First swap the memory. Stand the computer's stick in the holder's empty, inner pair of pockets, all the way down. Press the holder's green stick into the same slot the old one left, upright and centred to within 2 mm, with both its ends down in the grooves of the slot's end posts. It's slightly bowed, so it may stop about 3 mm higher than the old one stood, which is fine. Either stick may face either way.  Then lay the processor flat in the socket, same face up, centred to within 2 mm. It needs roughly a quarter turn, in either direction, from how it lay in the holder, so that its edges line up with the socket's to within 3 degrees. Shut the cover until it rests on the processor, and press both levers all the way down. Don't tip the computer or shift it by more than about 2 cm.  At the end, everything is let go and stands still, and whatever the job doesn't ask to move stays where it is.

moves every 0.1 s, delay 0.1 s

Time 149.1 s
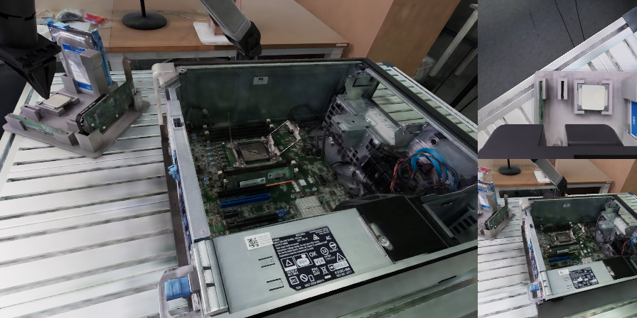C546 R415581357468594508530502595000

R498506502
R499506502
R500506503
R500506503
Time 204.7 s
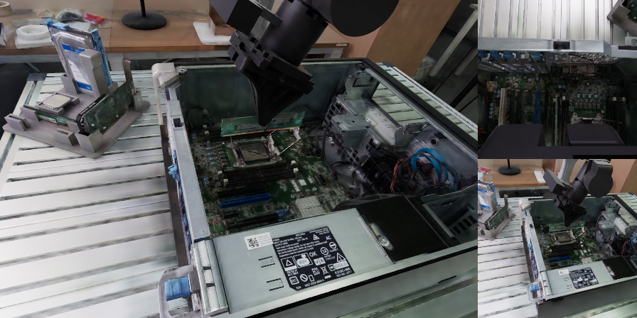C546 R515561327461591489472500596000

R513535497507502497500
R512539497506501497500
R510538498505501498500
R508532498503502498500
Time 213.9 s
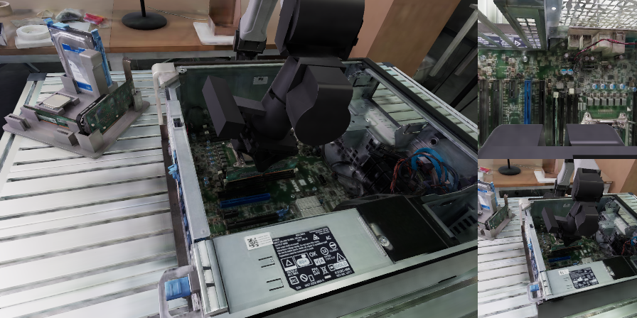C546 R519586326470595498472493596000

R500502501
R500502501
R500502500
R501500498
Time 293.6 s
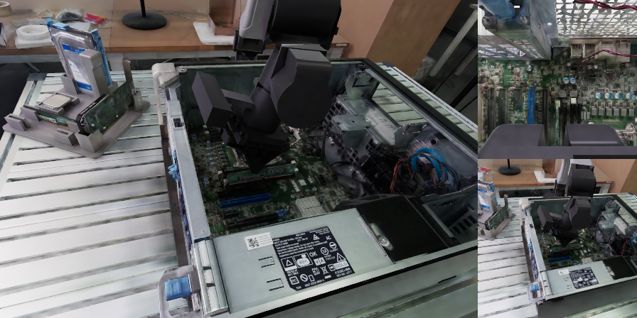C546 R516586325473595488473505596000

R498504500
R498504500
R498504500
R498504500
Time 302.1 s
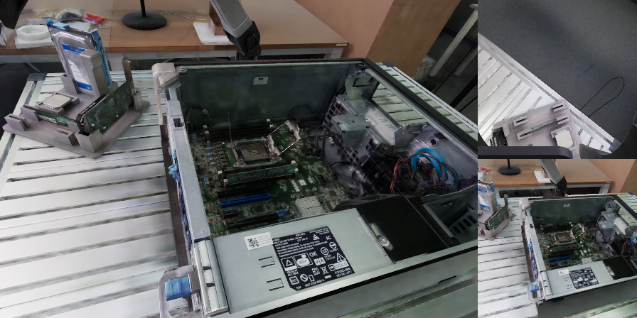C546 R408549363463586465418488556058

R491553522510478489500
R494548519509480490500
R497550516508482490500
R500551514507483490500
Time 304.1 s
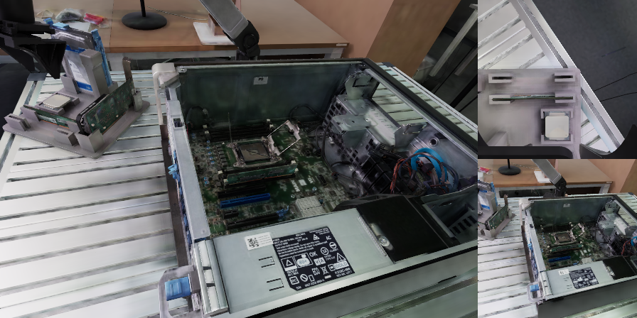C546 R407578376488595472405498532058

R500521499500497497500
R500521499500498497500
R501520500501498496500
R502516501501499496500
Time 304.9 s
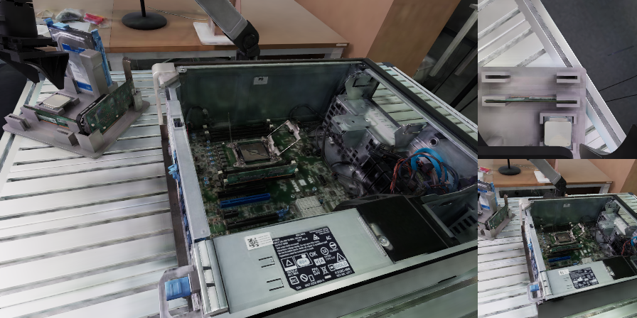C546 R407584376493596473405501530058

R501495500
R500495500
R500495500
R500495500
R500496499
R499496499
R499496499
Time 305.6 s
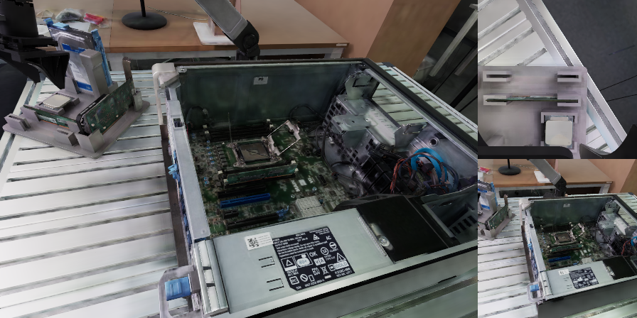C546 R407584376493596473405502530058

R499496499
R499496499
R500497499
R500498500
hold
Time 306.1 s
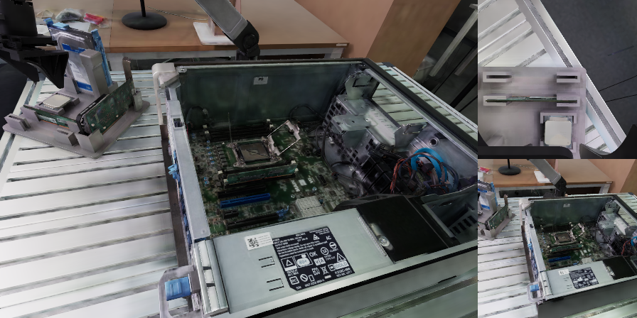C546 R407584376493596472405501530058

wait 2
R500507500
R499515500500501500500
R499515500
R499519500
R498519500500502501500
R498521500
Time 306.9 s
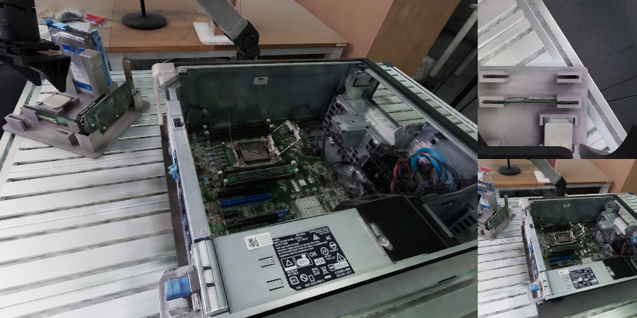C546 R408588377493596473405502530058

R498516499
R495512499
R496512499
R498513500
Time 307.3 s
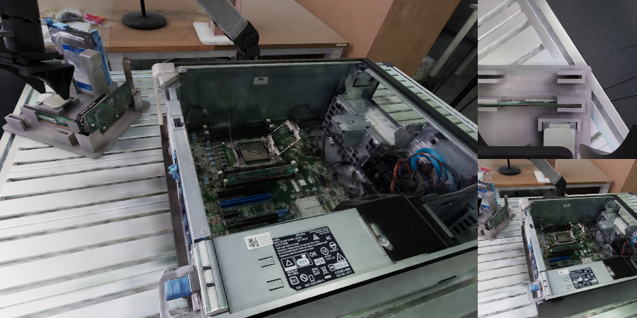C546 R407591376492596472405501531058

R499515500
R499514501
R498511501
R499509501
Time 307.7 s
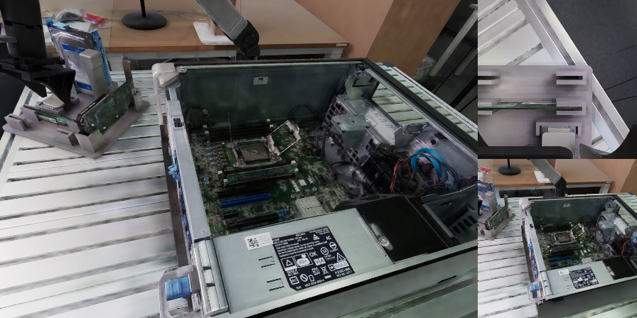C546 R407593376492596472405501531058

R500508501
R500508501
R501508502
R501507502
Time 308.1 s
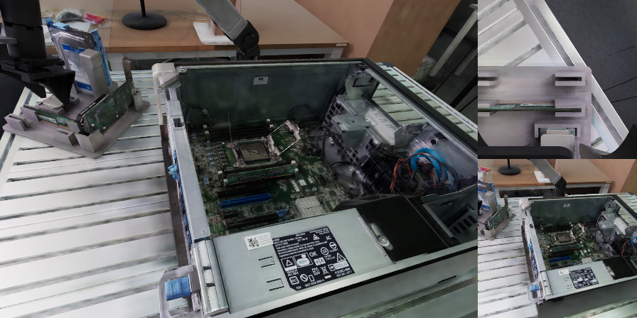C546 R407594376491596472405500531058

R501507502
R501505501
R500503500
R500502500
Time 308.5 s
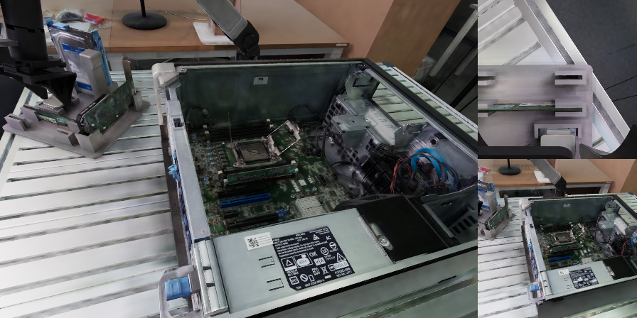C546 R407595376491596472405500532058

R500502500
R501502501
R501502500
R501502500
R501502500
R501502501
R500502501
R500502501
R501502500
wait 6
R500502500500500499476
R500502501500500499476
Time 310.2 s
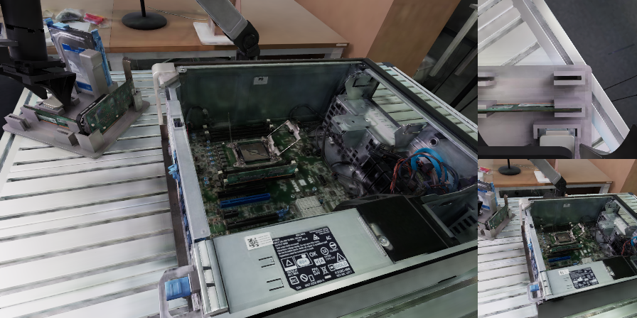C546 R407595376491596472405500532047

R500501500500500499487
R501501500500500499495
R501501500500500499495
R501501500500500499495
R501501500500500499505
hold
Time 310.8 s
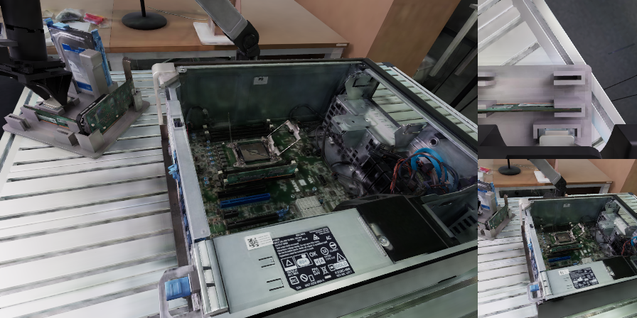C546 R407595376491596473405500532039

R501498500
R501495500
R501492500
R501488500
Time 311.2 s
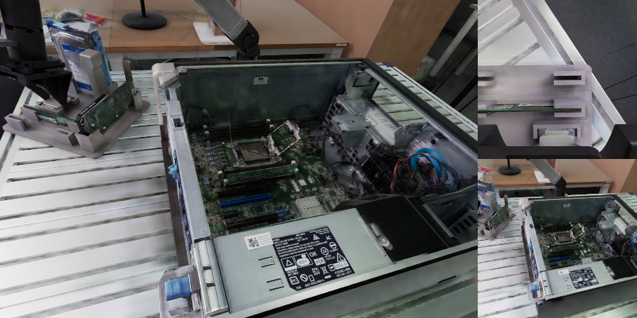C546 R407595376492596473405501532039

R500482499
R499475500
R499471500
R499471500
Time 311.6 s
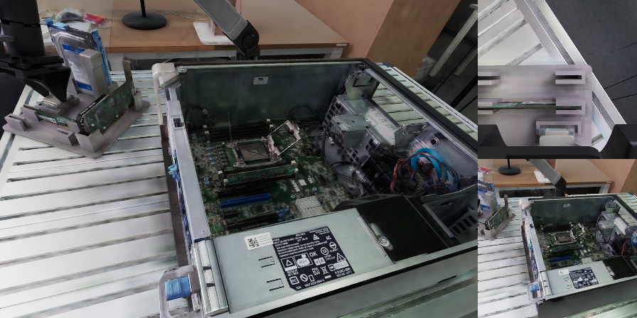C546 R407591376493596473405502532039

R499478500
R500485501
R500490500
R499492500
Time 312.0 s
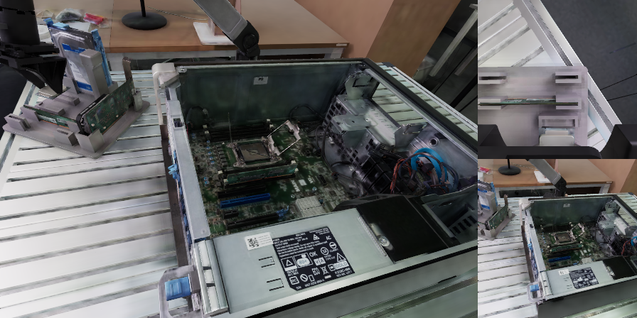C546 R407587376494596473405503532039

R498492499
R497491499498500503500
R497491499498500503500
R497492499499500503500
R497492499499500503500
R497492499499500503500
R497492499
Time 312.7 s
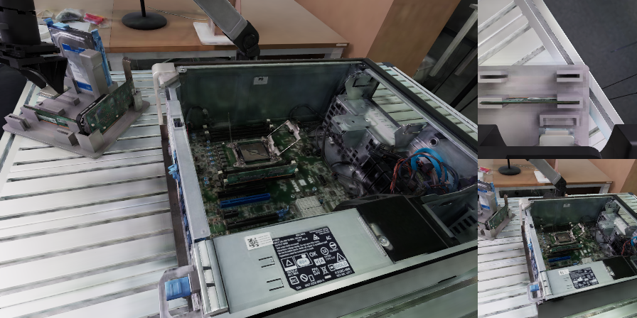C546 R407587377494596473405503532039

R498493499
R499494500
R500497500
hold
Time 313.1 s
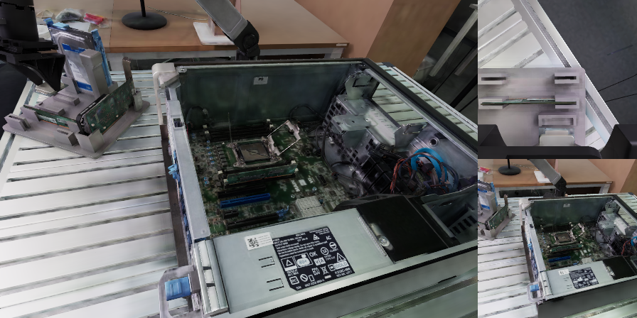C546 R407585376491596472405500532039

R501502501
R501503501
R501502501
R501502500
R501502500
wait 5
R500489497498500501500
R500477494497500504500
R499455489495501508500
R498433484492501512500
R500416479490501515500
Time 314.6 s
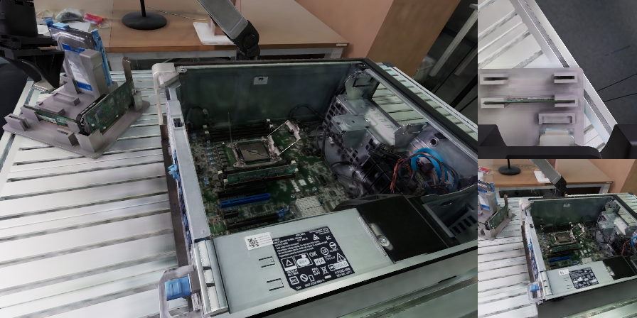C546 R407580376488595471406498533039

R500431481491500512500
R505434481492501511500
R522448482494505506500
R539453480495509503500
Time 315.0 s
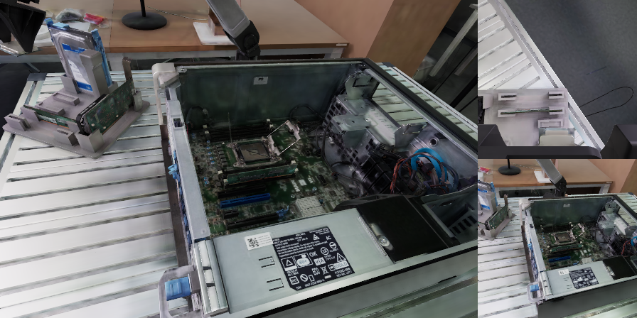C546 R406559369474589463407487534039

R550463481497511500500
R551472483497513499500
R546485488498515498500
R529496494499513498500
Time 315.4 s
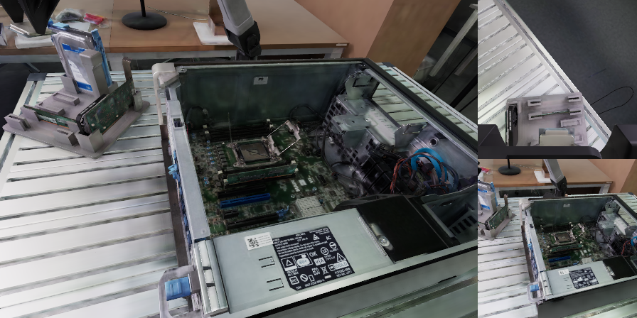C546 R424549363472588463410489542039

R526498493499513498500
R527496490498513499500
R536493489498514498500
R530490489497511499500
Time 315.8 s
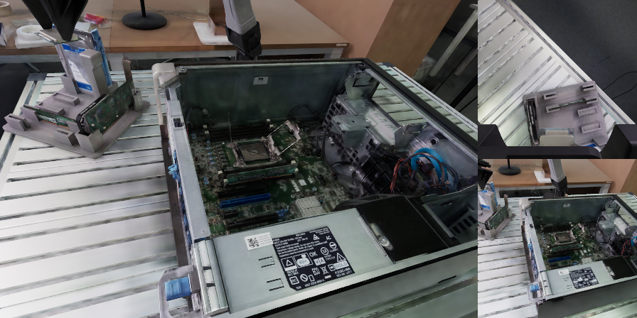C546 R434550361472590468415491551039

R530489489497512500500
R532492492498513499500
R538495492499514497500
R530495492498512498500
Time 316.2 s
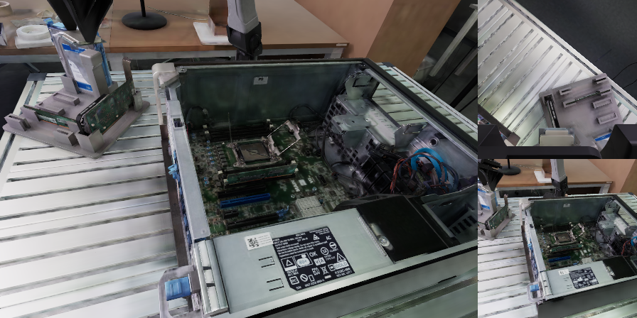C546 R445548357470590470420493559039

R533495492499512497500
R536495495499513497500
R542496495500514496500
R535496497500512497500
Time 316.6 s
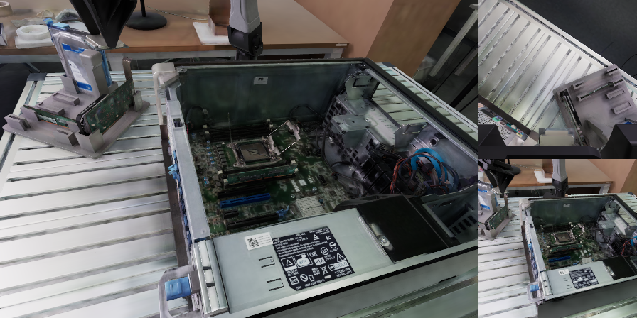C546 R456547353469591472426495567039

R535496496500512496500
R535497497500514496500
R541497496501515496500
R533497498501512497500
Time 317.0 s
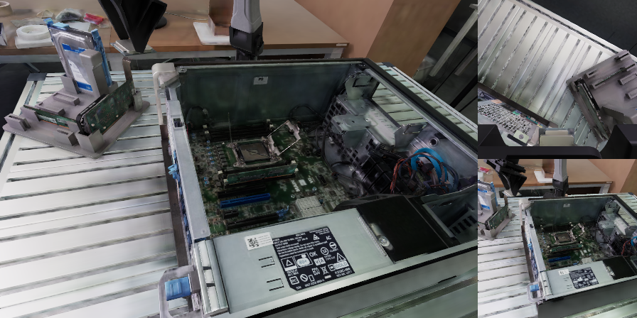C546 R467546350469592474433498574039

R535496497500512497500
R535494497500514497500
R540493495499515497500
R532492496499512497500
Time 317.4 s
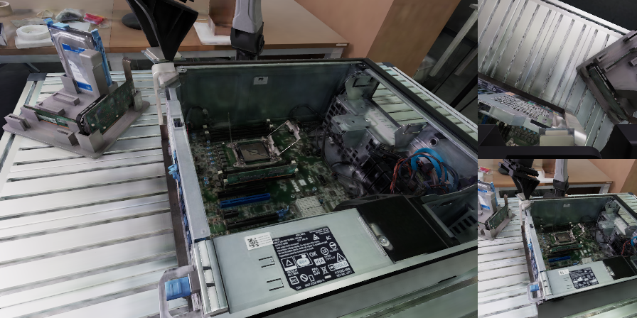C546 R479547348470593479440499580039

R533494495499513497500
R533498495499514497500
R538502494500516497500
R532503495501512497500
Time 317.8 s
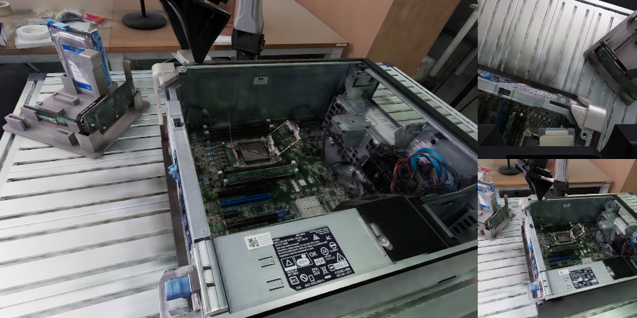C546 R490546345470593481448501586039

R531511497502512496500
R528519498504513496500
R532527498505514496500
R526526500506511496500
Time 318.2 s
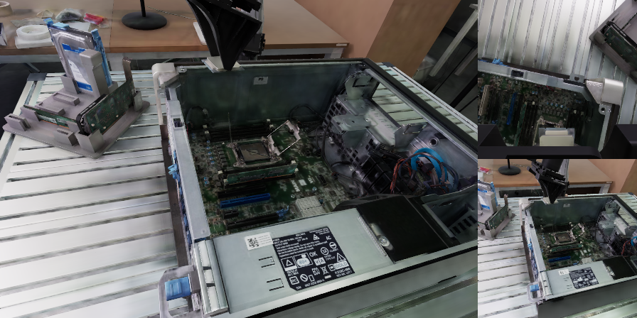C546 R501548344472594483457503590039

R527531501507511496500
R525534502506511496500
R528539503507512495500
R523532500505509496500
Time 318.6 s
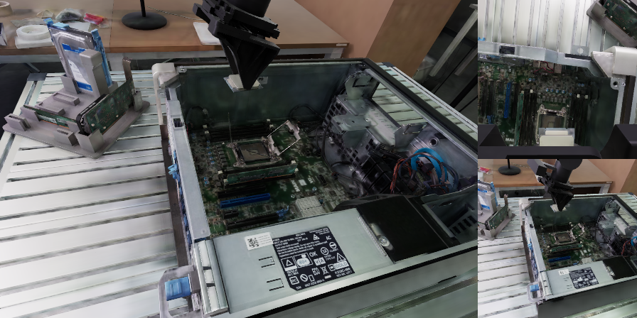C546 R509557347474596493465498594039

R522533496503508496500
R520537494501508496500
R519538496502507496500
R516540494501505496500
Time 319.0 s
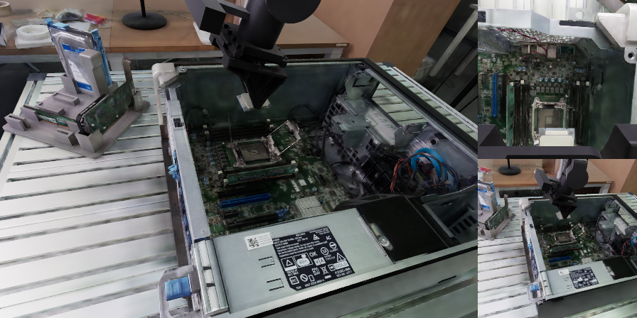C546 R514566348475597499471494596039

R512538491499504497500
R508531491499503497500
R506529491499502498500
R506526490
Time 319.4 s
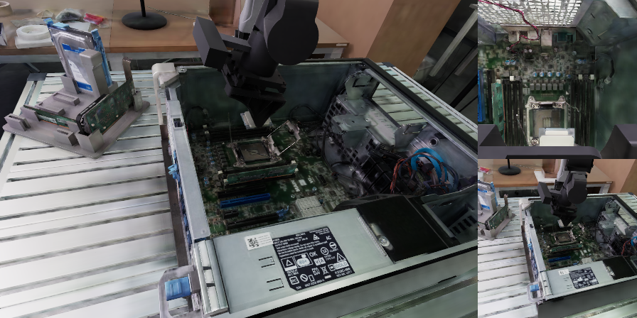C546 R516575348476597500475494597039

R505526493
R505523494
R505520495
R505518494
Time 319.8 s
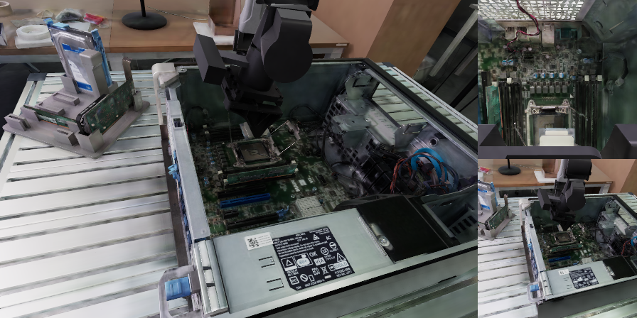C546 R516580347476597499475495597039

R505517496
R505518497
R505518497
R505517498
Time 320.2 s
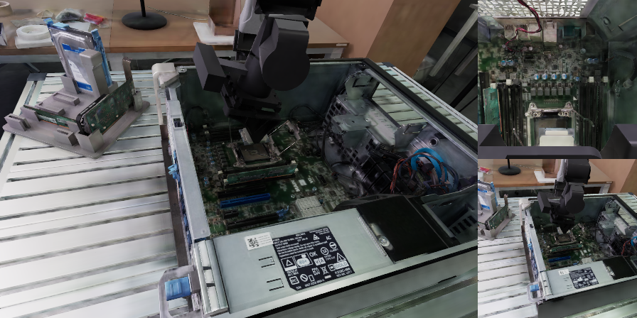C546 R516583347476597498475496597039

R505514497
R505511498
R505509498
R505509499
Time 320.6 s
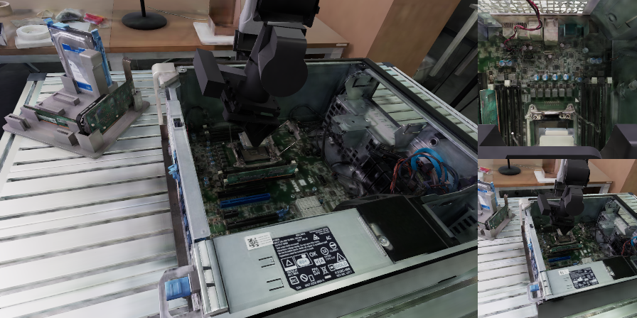C546 R516585346476597498475496597039

R505509500
R505509500
R504507500
R503504500
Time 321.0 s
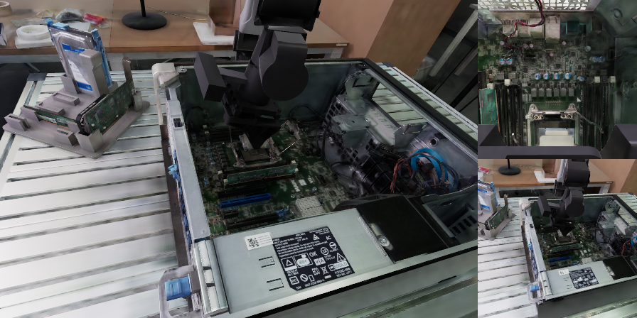C546 R517587346477597499475495597039

hold
hold
hold
hold
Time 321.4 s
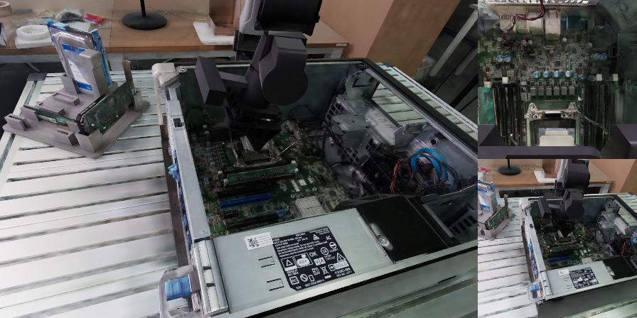C546 R517587346478598499475495597039

R500503500
R501506499
R501508499
R501509499500499500500
R501507500
R500504500
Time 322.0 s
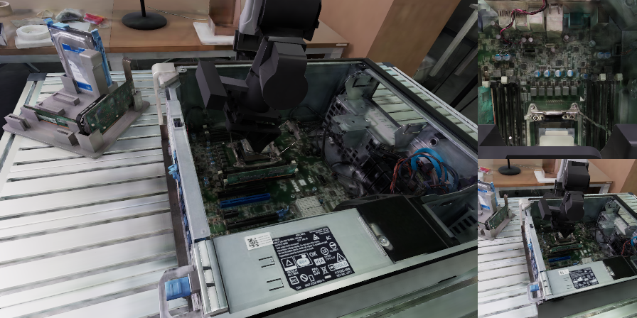C546 R518589346478598499475495597039

hold
hold
hold
hold
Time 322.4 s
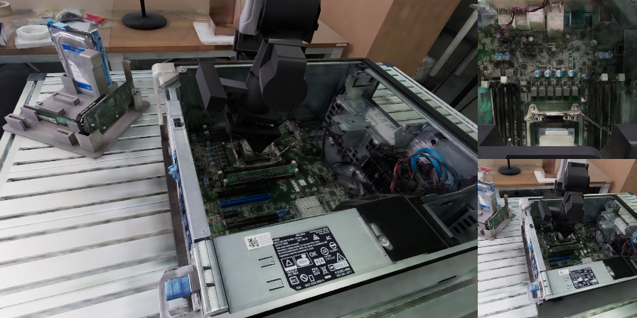C546 R518589346478598499475496597039

hold
R500502501
R500503501
R500505501
R500505501
R500505500
R500505500
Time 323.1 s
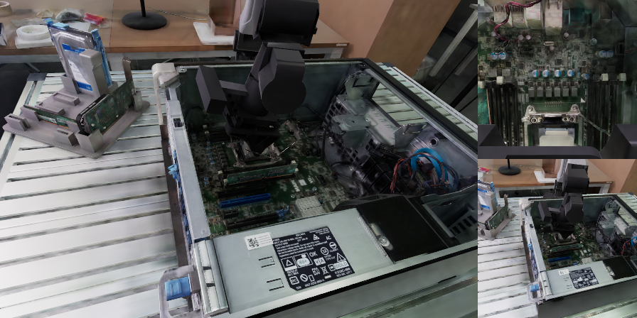C546 R518591346478598499475495597039

R500500500
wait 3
R499499499
R499499498
R498499497
R497499496
R496499495
R495499494
R496499493
R496499493
R496498493
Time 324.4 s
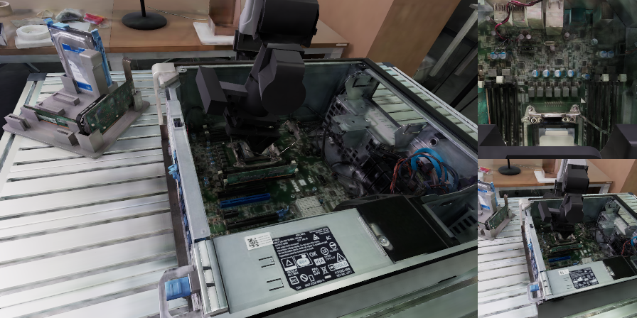C546 R518591346478598500474494596039

R496498493
R497499493
R497498493
R497498493
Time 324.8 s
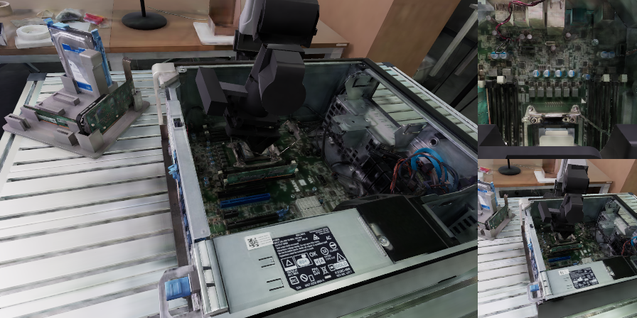C546 R518591346478598500473494596039

R497499494
R497498496
R499498498
R499498498
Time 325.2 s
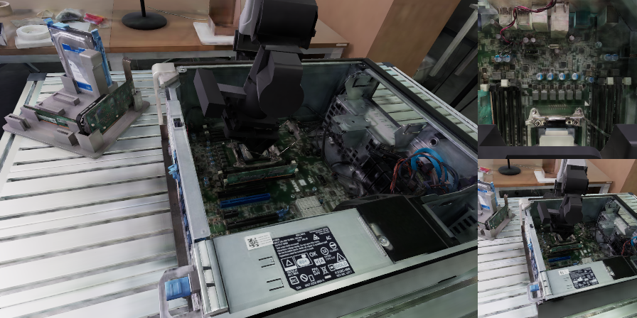C546 R517591345478598499474495596039

R499498498
R499498499
R499498499
R499498499
R499498499
R499498499
R499498499
R499498499
R499499499
R499499499
R499499499
R499499499
R499499499
R499499499
hold
R499499499
R499499499499501501500
R499500498497501503500
R499501498496501504500
R499501498495501505500
R499502498494502505500
R499503498493502505500
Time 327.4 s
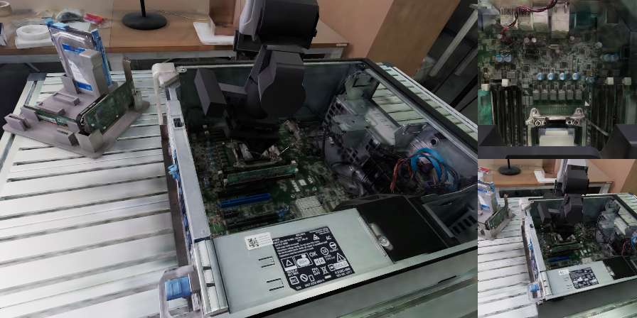C546 R517591345476597498474496596039

R500503498494501504500
R500504499495501504500
R499503499497501503500
R499503499497501502500
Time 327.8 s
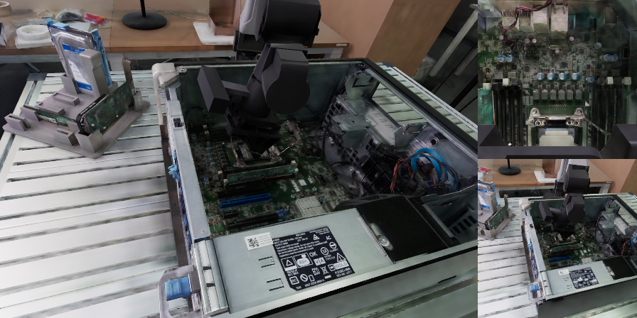C546 R517591345475597495474498596039

R500503499497501502500
R500503499497501502500
R499503499497501502500
R499503498498501502500
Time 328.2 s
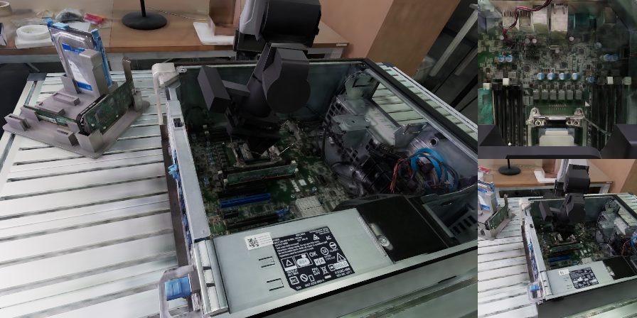C546 R517591345474596494474499596039

R499503499
R499503499
R500503499
R499503499
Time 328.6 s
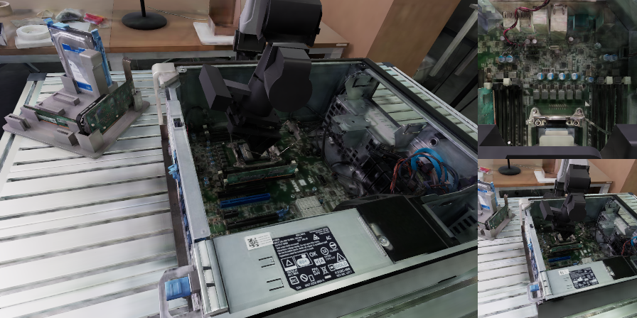C546 R517591345473596493474499597039

R499502499
R499502499
R499503499
R500500500500501500514
R500498500500501500511
R500498500500501500508
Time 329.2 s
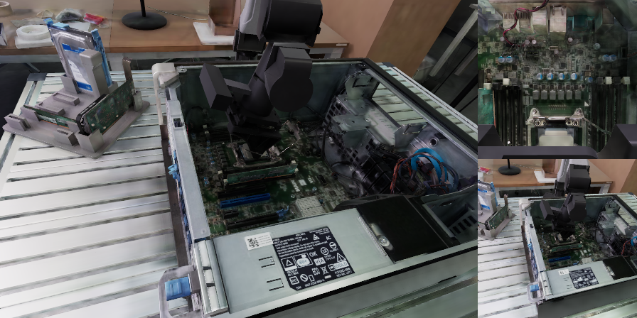C546 R517591345472596493474499597046

R504498501
R506499505502499497500
R506499506502499496500
R506499506502499496500
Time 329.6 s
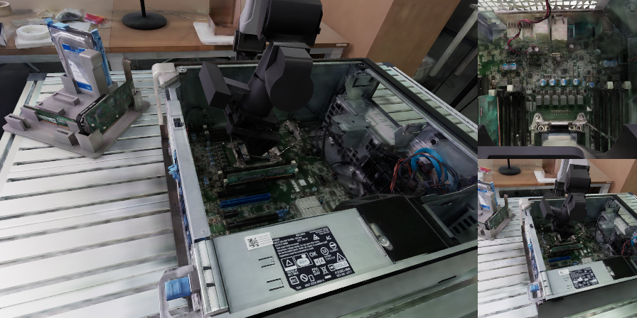C546 R516591344470595491476501597050

R506499506502499496500
R506499506503499497500
R506499505503499497500
R506499505503499497500
R505499505503499497500
R504499505502499497500
R503499505502499498500
R502499504
R499499502
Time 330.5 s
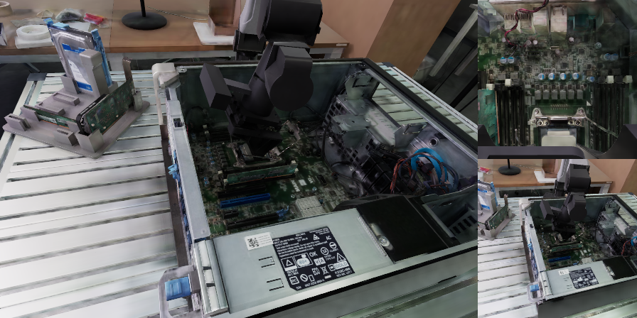C546 R518591345474596493475501597050

R497499501
R497499499
R498498498
R498499498
